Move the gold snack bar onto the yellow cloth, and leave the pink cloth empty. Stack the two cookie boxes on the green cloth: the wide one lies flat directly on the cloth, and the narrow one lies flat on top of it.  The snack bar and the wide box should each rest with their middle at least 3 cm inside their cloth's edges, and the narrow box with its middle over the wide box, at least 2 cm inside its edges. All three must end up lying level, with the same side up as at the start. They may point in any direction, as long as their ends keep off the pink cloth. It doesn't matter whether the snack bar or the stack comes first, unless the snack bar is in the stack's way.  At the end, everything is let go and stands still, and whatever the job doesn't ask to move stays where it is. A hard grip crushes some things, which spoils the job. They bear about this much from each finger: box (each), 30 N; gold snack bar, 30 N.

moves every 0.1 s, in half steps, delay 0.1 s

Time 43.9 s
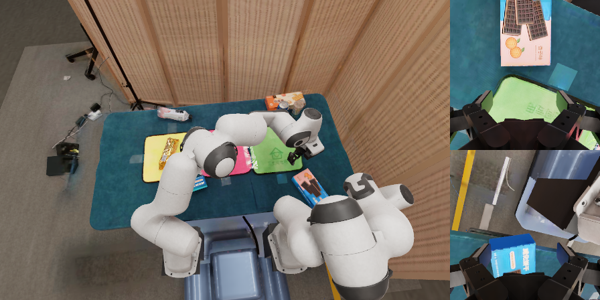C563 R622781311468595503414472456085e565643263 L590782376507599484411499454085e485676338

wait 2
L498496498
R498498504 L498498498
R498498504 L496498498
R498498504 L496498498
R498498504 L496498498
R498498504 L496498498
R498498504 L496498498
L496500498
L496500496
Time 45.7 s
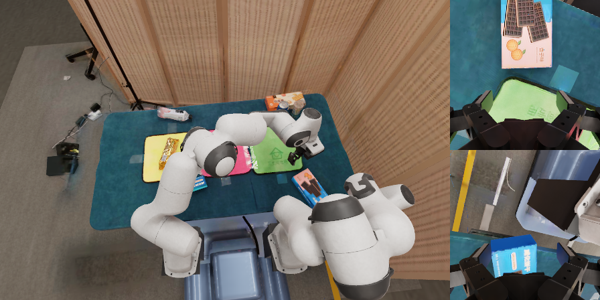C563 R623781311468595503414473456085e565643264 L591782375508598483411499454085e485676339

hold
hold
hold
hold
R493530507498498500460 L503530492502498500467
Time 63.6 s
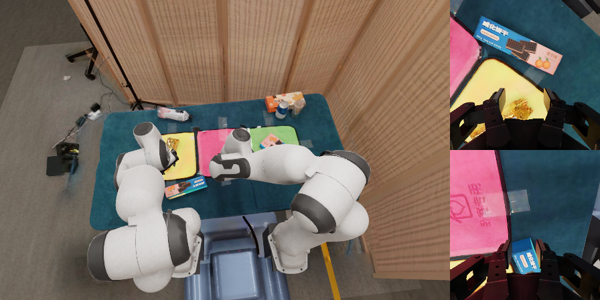C563 R488775359474596494505495400033e559640294 L426764359503600496428500431052e453643262

R419520490500490496500 L427490468
R417522489500490496500 L425490468
R409522488500486496500 L413490463504504504500
R423522490498490496500 L429492470
R419522488498490496500 L427492468
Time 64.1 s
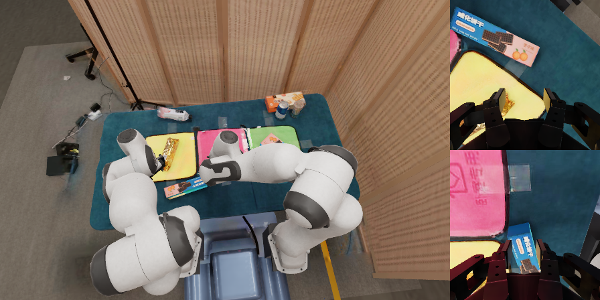C563 R476775357474596494512497401033e555641298 L413764353503600497428500431052e455644259

R417522489501488494500 L423492466
R407522486503486494500 L411492463
R421522488500490496500 L429494470502502504500
R419524486500490496500 L425494470
R417524487500488496500 L421492470501502506500
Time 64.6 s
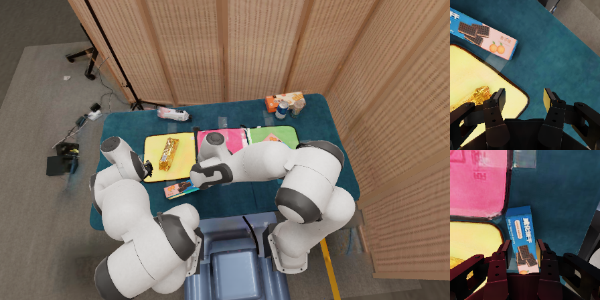C563 R465776356475597494520499402033e549643302 L401763346502600498428500430052e456645258

R413524487500488496500 L413492467501504506500
R421522488500490498500 L422490476504504504500
R425524486500492498500 L428490480504504504500
R435524487500492496500 L433492487504504504500
R439522488500494496500 L437494489501504506500
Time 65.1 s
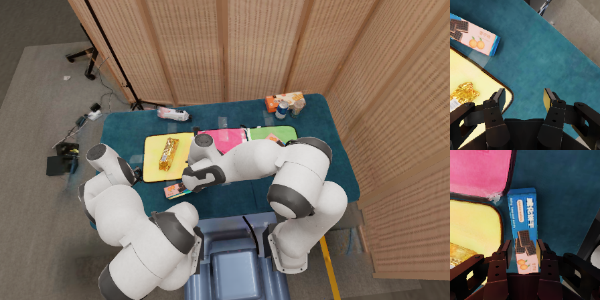C563 R455776355475597494527501404033e545645305 L391763340502600499428501431052e456645258

R443522488498494496500 L441496492501502506500
R449520489 L444498494
R455522489 L448500497
R459522488498498496500 L452500499
R463520486 L452500501
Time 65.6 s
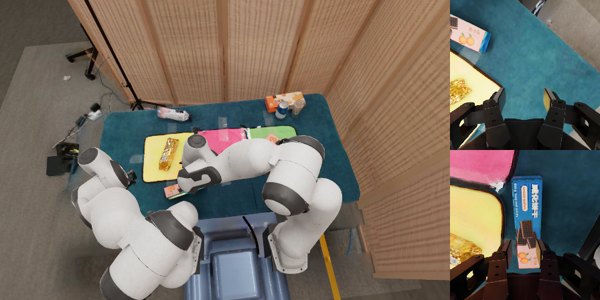C563 R450777354475597494530502405033e542646307 L386762337501600500428501430052e456645258

R463520486498496496500 L454500501500504504500
R463518486 L452500499499504506500
R467520489 L458500502499504506500
R471520487 L463502504499504506500
R477520488 L467502507
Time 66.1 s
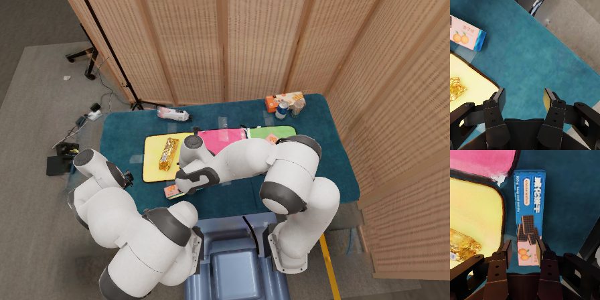C563 R447777354475597494532502405033e540647308 L383762336501600500428501431052e455644260

R479520488 L469502507
R479518488 L469500507
R479518488 L471500507
R481516488 L475500505
R487512493 L483502504
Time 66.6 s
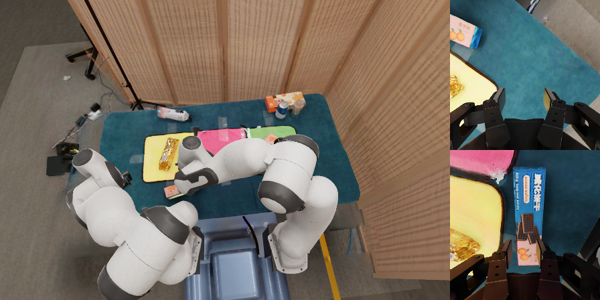C563 R445778353477597494532502405033e539648309 L380762336499600500427499431052e454644261

R494506497 L493502505
L500500504
R504496502 L504500504
R506496501 L506498503
R506496501 L506498503
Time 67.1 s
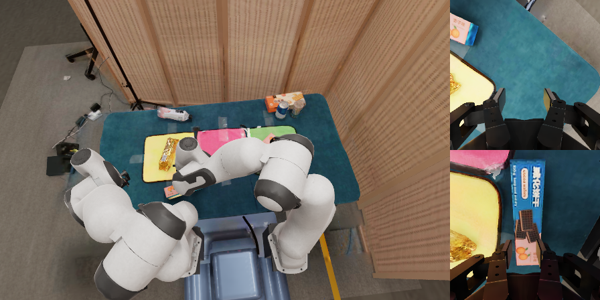C563 R444780352477597493532500405033e537649310 L379762336499600499427499432052e453643262

R506496501 L504498500
R506496501 L504498500
R506496501
R506496501
R506496501
R506496501
R504496498
R504498498
R504500498
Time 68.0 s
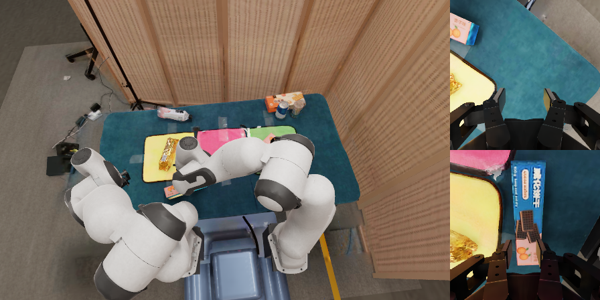C563 R444779353477597493531500405033e538649310 L379762337499600500427499432052e453643262

R504500498 L504502498
R504502498 L504502498
R504502498 L504502498
hold
hold
hold
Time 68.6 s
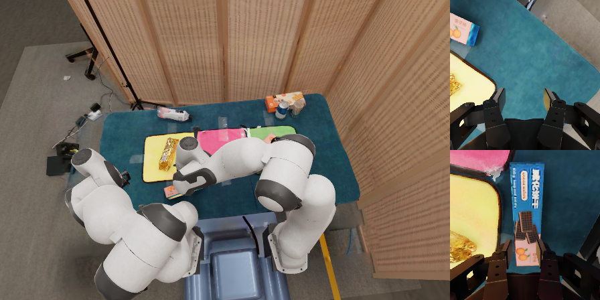C563 R445779352478597493531500405033e538648310 L379762337499600500427499432052e453643262

hold
hold
R498500502500500500540
R498500500500500500540
R498500500500500500540
R498500500500500500540
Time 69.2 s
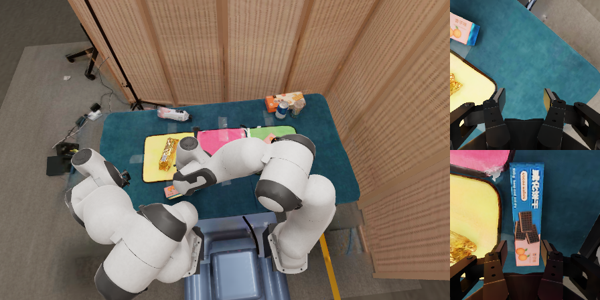C563 R445779352478597493531500405054e538648310 L379762337499600500427499432052e453643261

R498500500500500500531
R498500500500500500523
R498500500500500500514
R498500500500500500506
hold
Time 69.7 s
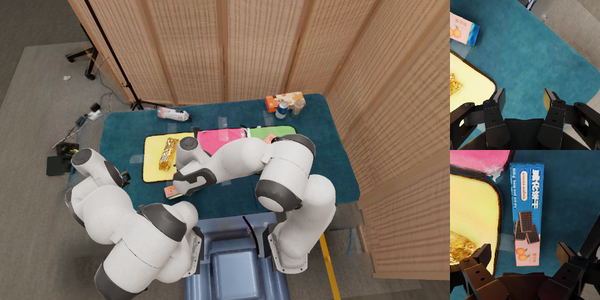C563 R445779352478597493532500405085e538649310 L379762337499600500427499432052e453643261

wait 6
R498522498
R499544494
R499572492
R499594492
R497596492
R494590495
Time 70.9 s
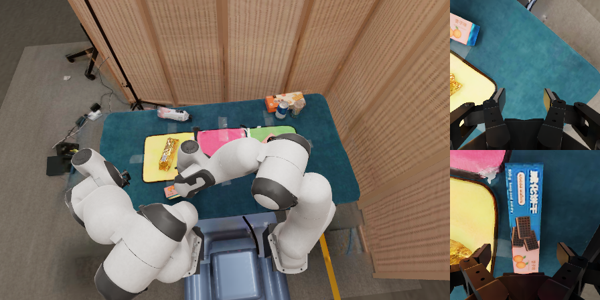C563 R446788351478597493531500405085e534651312 L379762337499600500427499432052e453643261

R492576497
R490562501
R490550503
R488538503
R486534503
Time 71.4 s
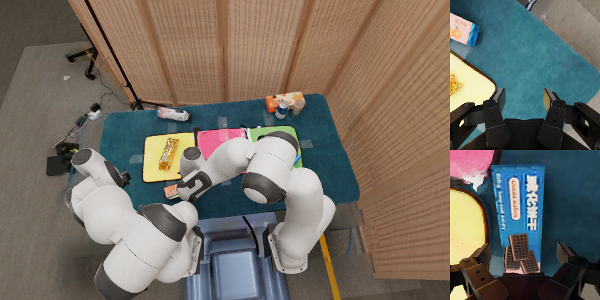C563 R447798351479598493531500405085e529655317 L379762337499600500427499432052e453643261

R484532502
R483532504
R483532504
R484534502
R484528502
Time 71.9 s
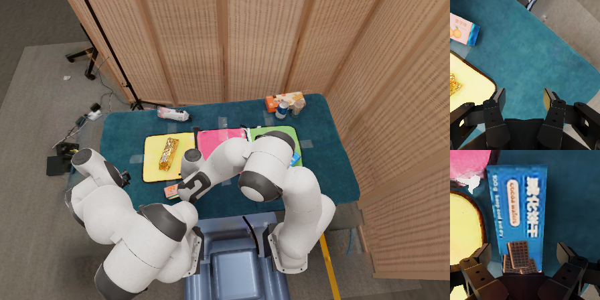C563 R447801351479598493531500405085e528657318 L379762337499600500427499432052e453643261

R484524502
R484518502
R484514502
R484512502
R484512502
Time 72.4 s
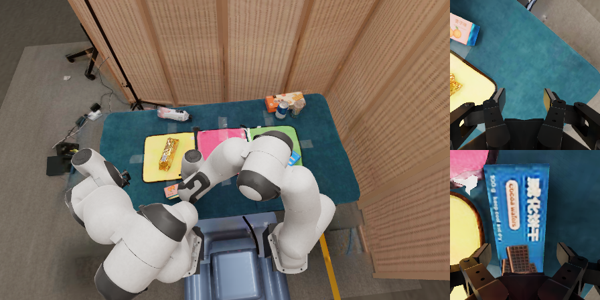C563 R446802351479597493531500405085e527658319 L379762337499600500427499432052e453643261

R488512503
R492510503
R496506504
hold
hold
